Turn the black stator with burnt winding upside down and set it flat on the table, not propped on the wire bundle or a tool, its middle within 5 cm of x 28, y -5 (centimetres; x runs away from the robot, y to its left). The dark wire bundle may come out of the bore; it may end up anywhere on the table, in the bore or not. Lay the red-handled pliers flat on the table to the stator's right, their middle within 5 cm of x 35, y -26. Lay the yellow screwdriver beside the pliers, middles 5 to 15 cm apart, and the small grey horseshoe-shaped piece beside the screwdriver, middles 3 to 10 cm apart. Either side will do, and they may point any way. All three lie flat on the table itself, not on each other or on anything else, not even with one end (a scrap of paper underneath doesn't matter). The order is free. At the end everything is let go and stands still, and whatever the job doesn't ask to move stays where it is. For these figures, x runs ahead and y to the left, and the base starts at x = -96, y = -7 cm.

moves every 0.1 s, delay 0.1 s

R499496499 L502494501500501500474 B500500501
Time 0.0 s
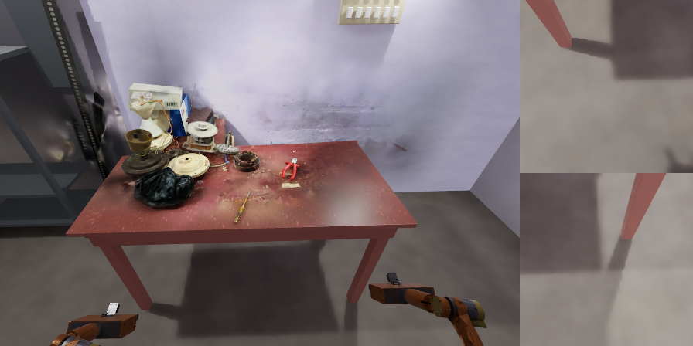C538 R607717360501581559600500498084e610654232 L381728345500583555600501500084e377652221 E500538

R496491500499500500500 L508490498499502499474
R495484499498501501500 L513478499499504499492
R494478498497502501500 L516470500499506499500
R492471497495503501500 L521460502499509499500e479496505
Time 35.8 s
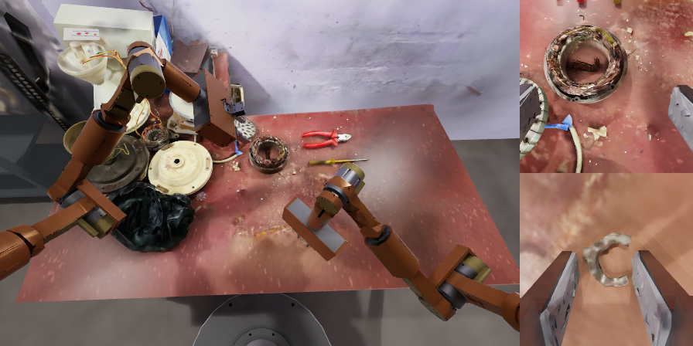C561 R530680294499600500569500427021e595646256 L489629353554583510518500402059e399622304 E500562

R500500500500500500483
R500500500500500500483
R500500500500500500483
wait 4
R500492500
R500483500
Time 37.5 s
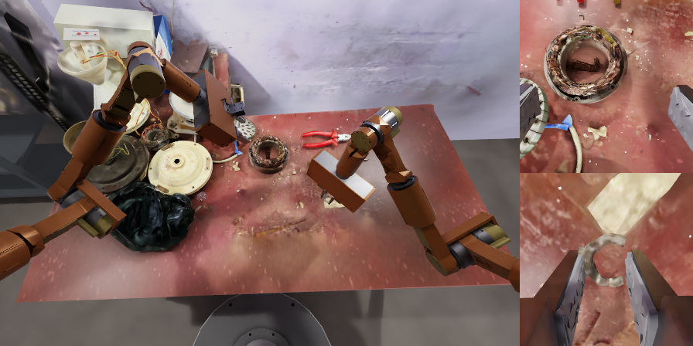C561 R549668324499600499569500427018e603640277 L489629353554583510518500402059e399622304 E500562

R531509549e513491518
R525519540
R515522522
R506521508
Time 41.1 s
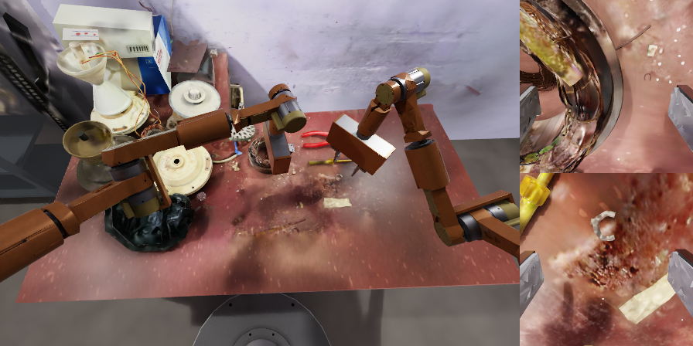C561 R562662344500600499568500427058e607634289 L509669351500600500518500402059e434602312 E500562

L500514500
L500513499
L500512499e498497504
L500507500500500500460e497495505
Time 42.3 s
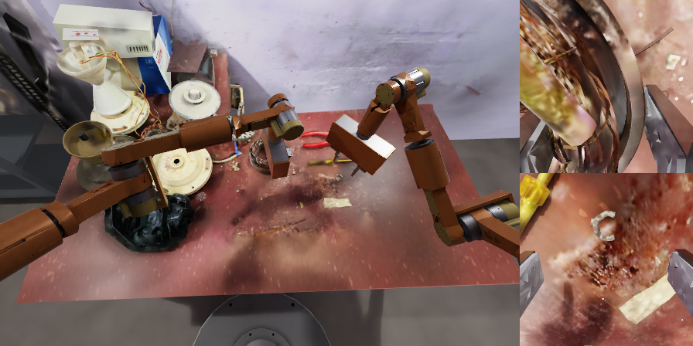C561 R562662344500600499568500427058e607634289 L509676351500600500519500402031e434601313 E500562

hold
R500497500501500502500 L500495500
R500494500502499504500 L500489500
R500490500503497507500 L499479500
R499486500505496510500 L501469501
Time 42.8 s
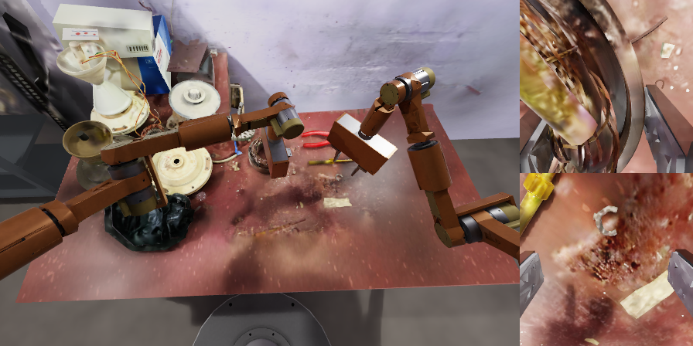C561 R561661344496600501569504428058e608634288 L508673350498600499519500402031e433600314 E500562

R499483500507495515500 L502461501498497496490e488484517
R498481499507494518500 L502457500494493492490e483484518
R498481498508494519500 L502457500492489489490
R496482496509493520500 L505461497490487487490
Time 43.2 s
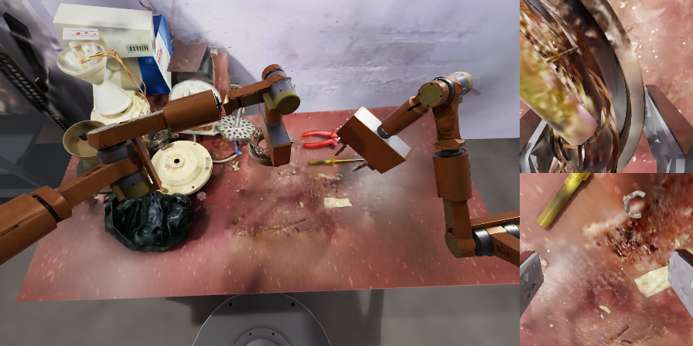C561 R560653344472596510571527435058e614637281 L509657350507600494526492404031e429596319 E500562

R495483495509492521500 L506465495488487486490
R495484494509493521500e504511466 L506467494488486485490
R495485493508493521500e500511465 L507469493488486485490
R494486494508493522500 L508472493488486485490e478510500
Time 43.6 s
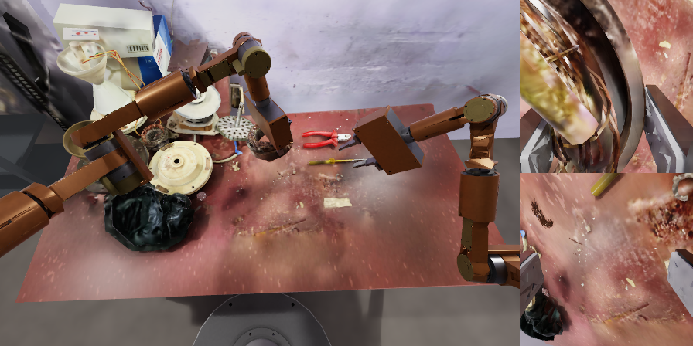C561 R559645343443580518565557449058e618641268 L512643348529594481542469414031e420598321 E500562

R493486493509493522500 L509472492488485485490e478513497
R493486492508493521500 L509473491488486485490
R492486492508493522500 L510474490487486484490
R492487492509493522500 L511474489487485484490
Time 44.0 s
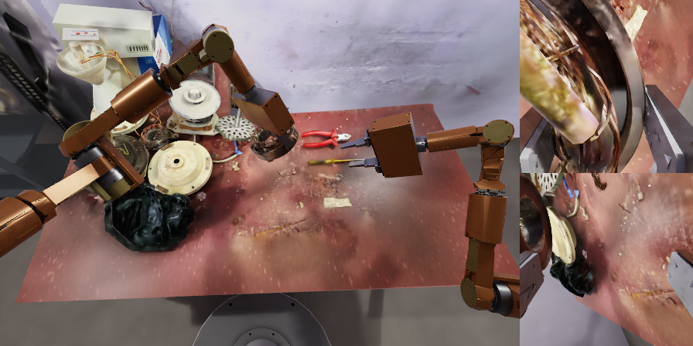C561 R555639340419555519547581466058e617644256 L515631344554580475550445433031e412604319 E500562

R491487491509493522500 L511475488488485484490
R491486490508492521500 L511475488488485484490
R491486490508492521500 L511474488487486484490
R490485490508493522500 L512474488488486484490
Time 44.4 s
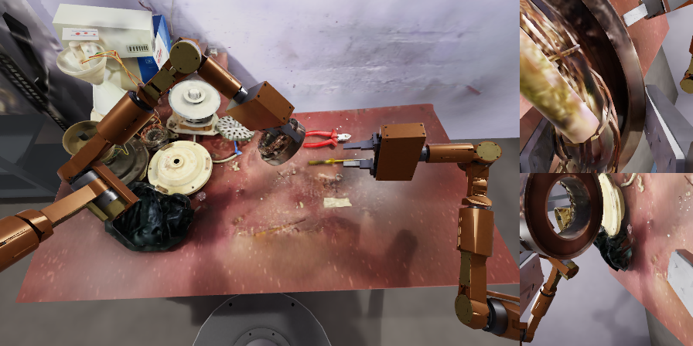C561 R551633336404524514522596483058e611646248 L520621340576561477548424457031e406616310 E500562

R490486489508493520500 L512473488488485484490
R490486489508494518500 L512473488488486485490
R490487490506495516500 L513470486488486485490e497521472
R491488491504495513500 L513469486488487485490e498519472
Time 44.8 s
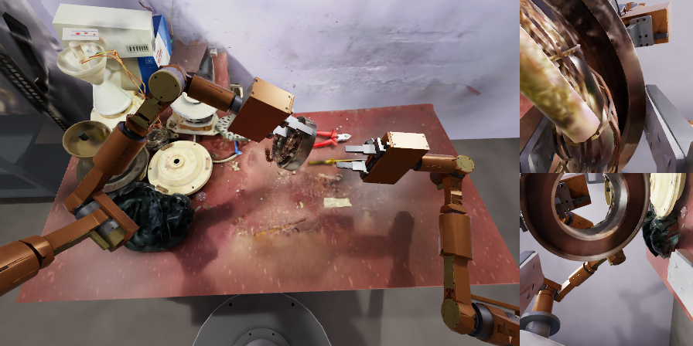C561 R547627331400495505494600495058e604646246 L526609335591539487536409481031e406627298 E500562

R494491493503497508500 L512471487491489487490
R496493495502498505500 L511473487492490489490
R498497498 L509478490495494493490e500505490
L506484493497496495490e494499502
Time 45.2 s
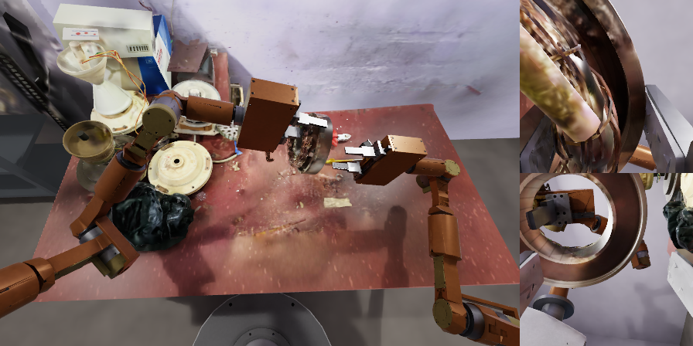C561 R545624329401484501484599498058e600646246 L531598330598522498522402498031e408633288 E500562

L502492497499498498490
L501497499
L501498500
L500498500
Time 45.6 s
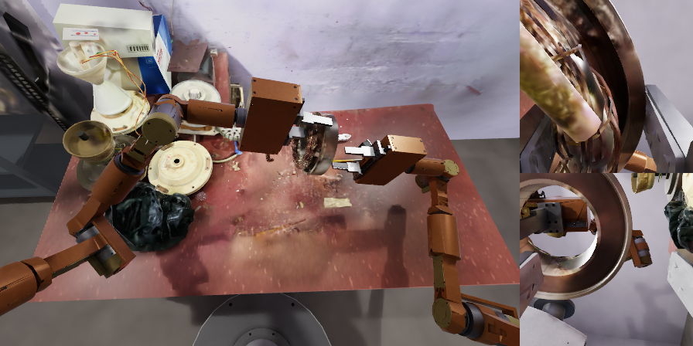C561 R545624329401483501483599498058e600646247 L532596329598520500520402500031e406633288 E500562

L500498500
L500497500
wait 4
R493499500
R487499500
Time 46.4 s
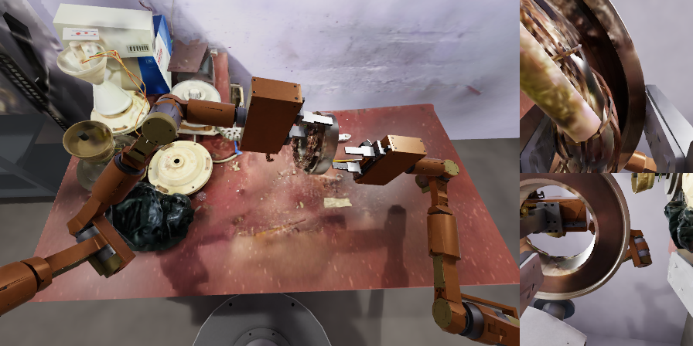C561 R544624329401483501483599498058e599646246 L532596329598520500520402500031e406633288 E500562

R478499500
R472499500
R475498500
R481497500e499500497
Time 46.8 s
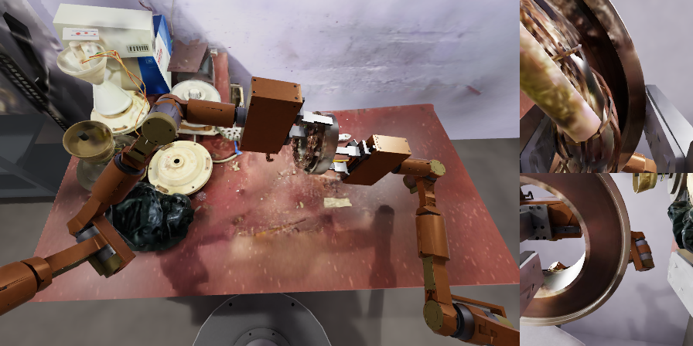C561 R535624328402483500483598498058e595646246 L532595329598520500520402500031e406633288 E500562

R485498500e503501497
R488498500
R488498500
R487498500
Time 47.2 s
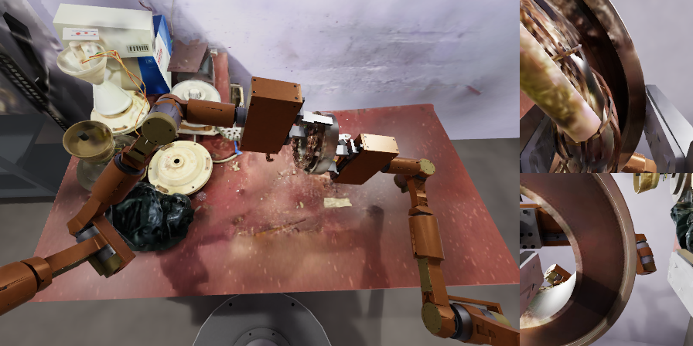C561 R529623329402483500483598498058e593646245 L532595329598520500520402500031e406633288 E500562

R488498500
R490497500e506501498
R494498500500500500460e508501498
R499500500500500500460
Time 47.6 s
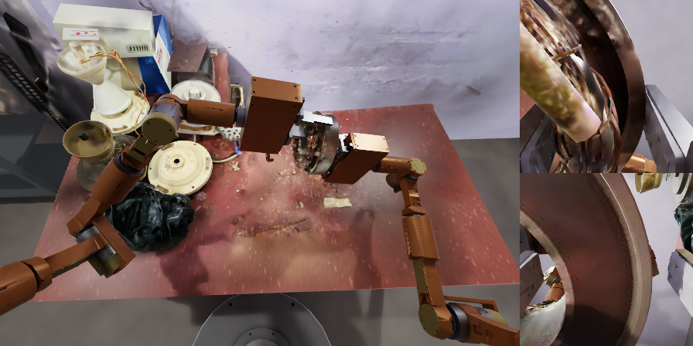C561 R524622329402482500482598498048e592646245 L532595329598520500520402500031e406633288 E500562

R500500500500500500461
R500500500500500500469
R500500500500500500469
R500500500500500500469
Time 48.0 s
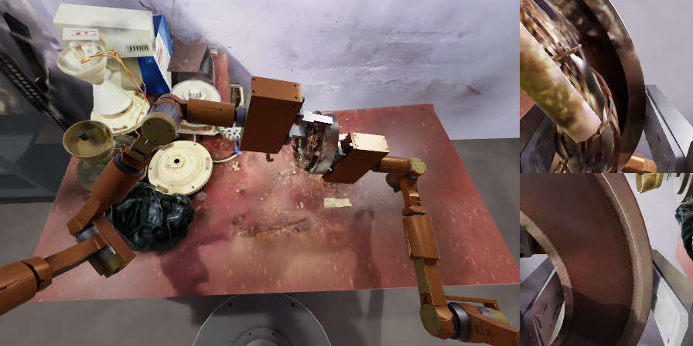C561 R524621329402482500482598499031e593646245 L532595329598519500519402501031e406632288 E500562

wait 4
L500500500500500500534
L500500500500500500534
L500500500500500500524
R500498500
R500498500
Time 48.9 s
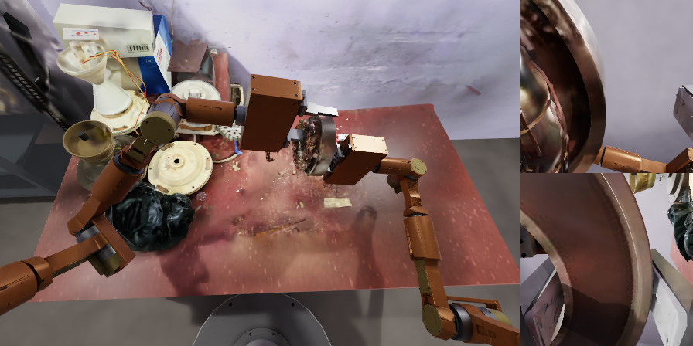C561 R524624329401484500484599498031e594646245 L532594329598518500518402500064e406632289 E500562

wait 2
L491499500
L483497500
L466493501
L453489501e460499504
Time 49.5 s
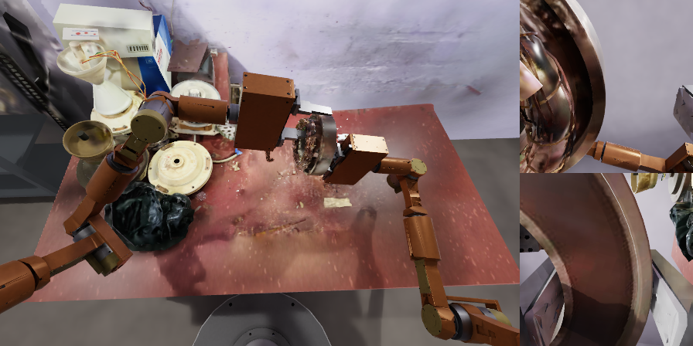C561 R524623328401484500484599498031e595646245 L525592328598518500518402500064e401632289 E500562

R506505502e513501500 L453481502e462496508
R511510504e518501501 L456475501
R511517510499501492490 L469478500
R510521517497503486490 L482484501
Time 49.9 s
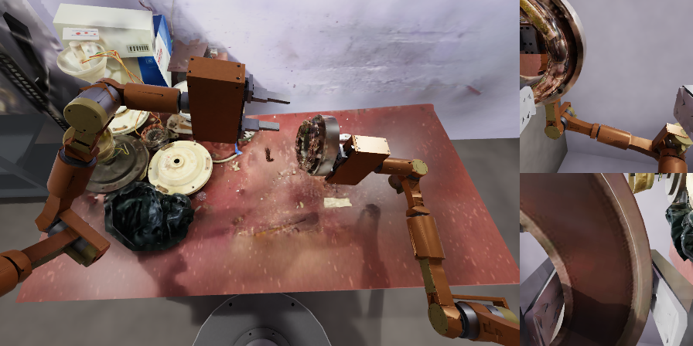C561 R527627330401486501486599498031e599646246 L508584329599517500517401500064e390631292 E500562

R503520521497503480490 L492492500
R497518521496503476490 L498499501
R494515522497504474490
R492513521497504473490
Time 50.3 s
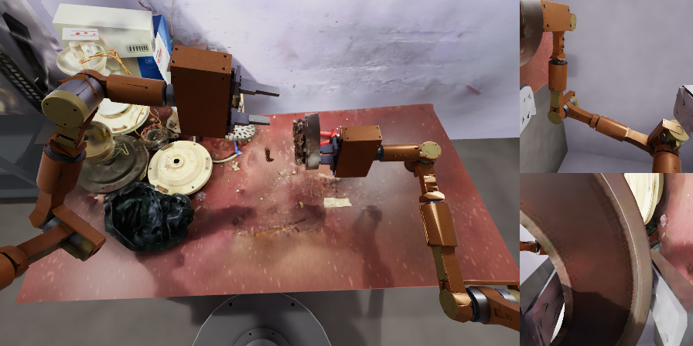C561 R527636339403522505522597489031e606645256 L505581329598517500517402500064e387630293 E500562

R492511520497504473490
R492510519497504473490
R492510519497503473490
R492509519497503473490 Le504502497
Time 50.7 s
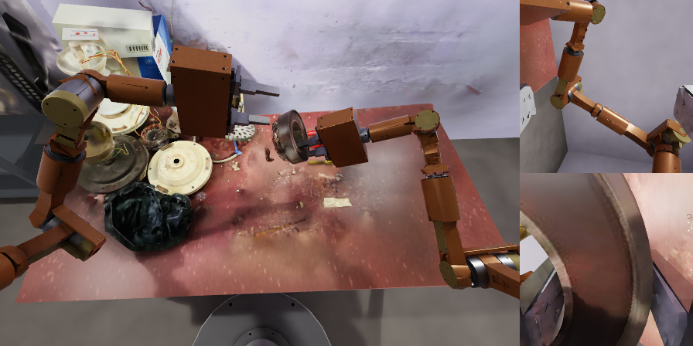C561 R524641345417555507553583482031e608641270 L505581329598517500517402500064e387630293 E500562

R492509519497504474490 Le504503496
R493510519497504474490
R493512518497503473490
R493514517496503473490
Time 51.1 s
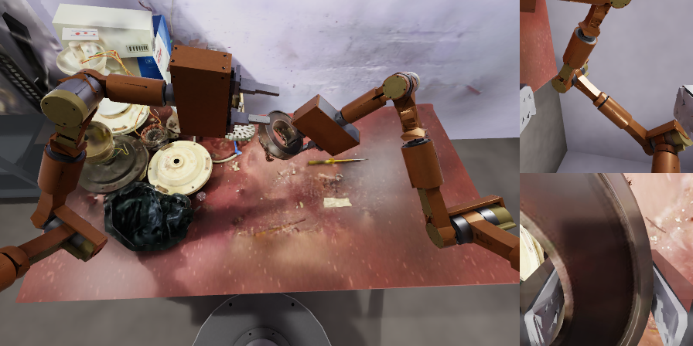C561 R522647352445584506580554473031e601633290 L505581329598517500517402501064e388630293 E500562

R494516516496504474490e459474531
R494518515497504474490e455475523
R494523510496503475490
R496527509496503475490
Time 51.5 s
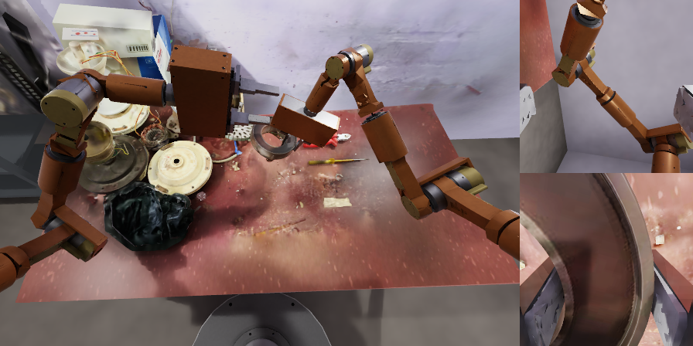C561 R520655358481598502592518466031e585623302 L505581329598517500517402501064e388630293 E500562

R499533506498502484490
R498537502499501493490
R500530501
R501521501
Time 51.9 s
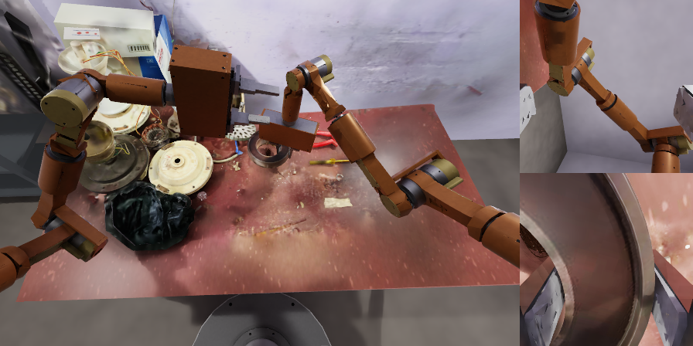C561 R518669359500600498594499465031e574620302 L505581329598517500517402501064e388630293 E500562

R501514501e495505491
R502511501e494505491
R501510500
R501510501
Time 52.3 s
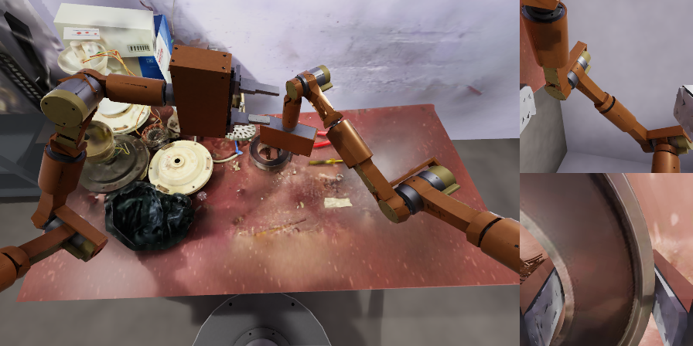C561 R519674360501600499593499464031e573621299 L505581329598517500517402501064e388630293 E500562

R501506501
R502502501 Le504502497
R502501501 Le504502497
R502501500
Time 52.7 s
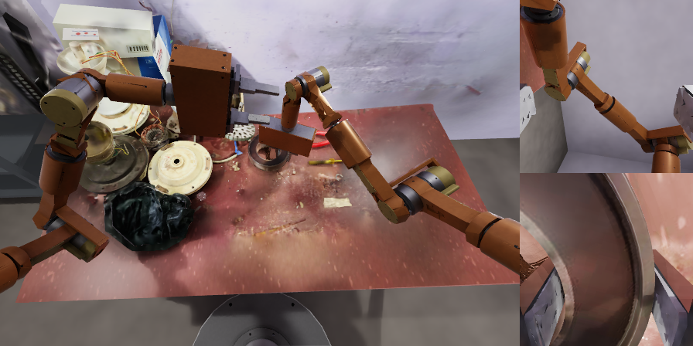C561 R518675360500600499593500465031e572621299 L505580329598517500517402500064e389630293 E500562

R502502500
R502502501
R502501501
R502502501
R502502501500501499528
R502501500500501499528
R502502500500500499519
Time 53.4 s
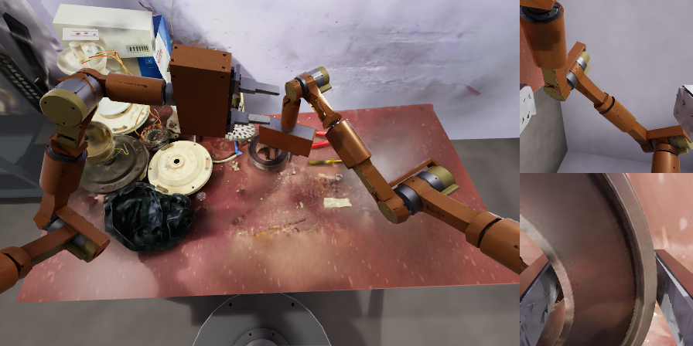C561 R518675360500600499593500464048e572621299 L505580329598517500517402500064e389631293 E500562

R502501501
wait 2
R500494500
R500488500
R500482500
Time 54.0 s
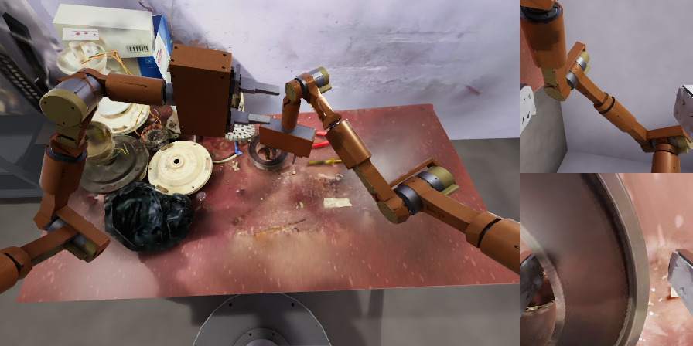C561 R518675360501600499593499464058e572621299 L505580329598517500517402500064e389631293 E500562

R500478500
R501469500
R502460500
R507461502e492494502
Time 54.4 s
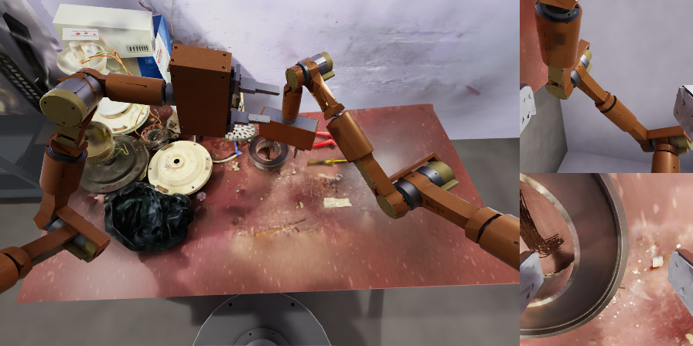C561 R519663360501600499593499465058e571619301 L505580329598517500517402500064e389631293 E500562

R511467500
R509478500
R507486500
R504493499e504500502
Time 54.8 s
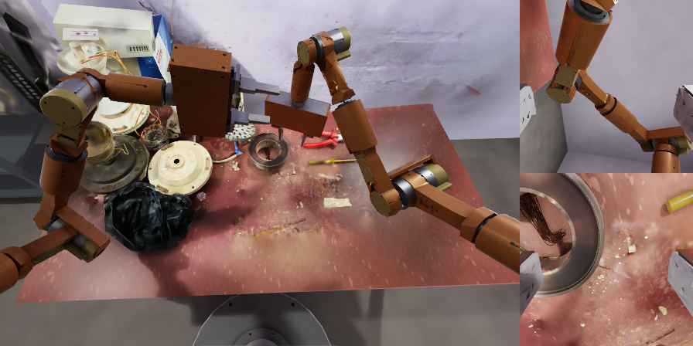C561 R522651360501600499593499464058e567617301 L505580329598517500517402500064e389631293 E500562

R501498500e505501502
hold
Re505501502
Re506501502
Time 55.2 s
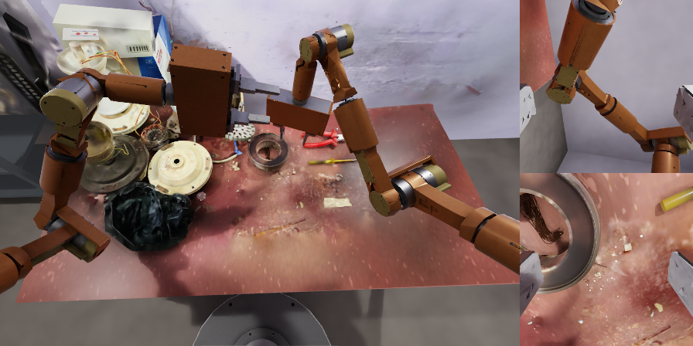C561 R523650360501600499593499464058e567617301 L505580329598517500517402500064e389631293 E500562

Re506501503
Re506501503
Re506501503
Re506501503
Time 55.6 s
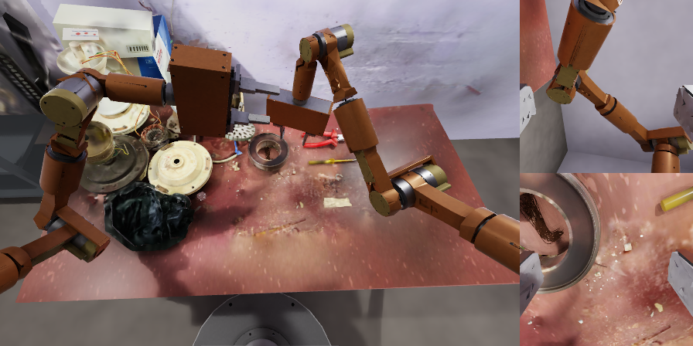C561 R523650360501600499593499464058e567617301 L505580329598517500517402500064e389631293 E500562

Re506501503
Re506501503
Re506501503
Re506501503
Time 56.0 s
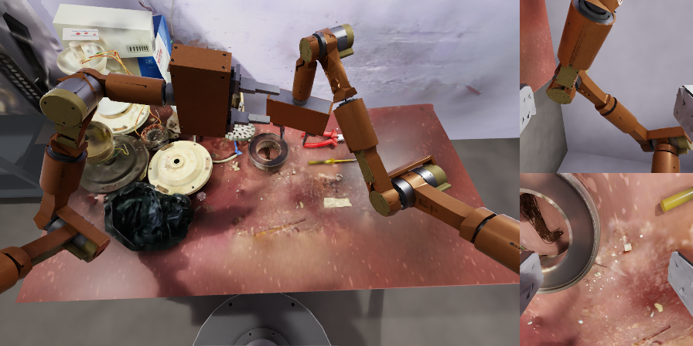C561 R523650360501600499593499464058e567617301 L505580329598517500517402500064e389631293 E500562

Re506501503
Re506501503
Re506501503
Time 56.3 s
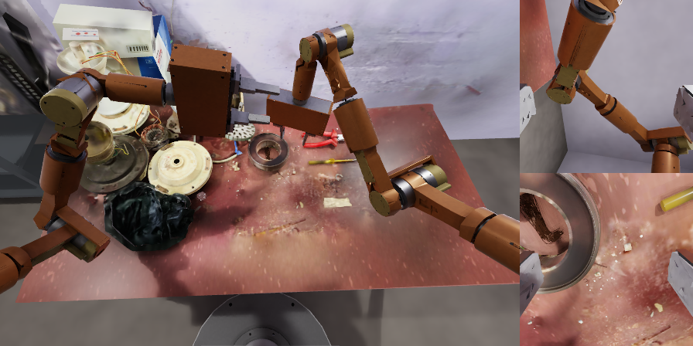C561 R523650360501600499593499464058e567617301 L505580329598517500517402500064e389631293 E500562

done
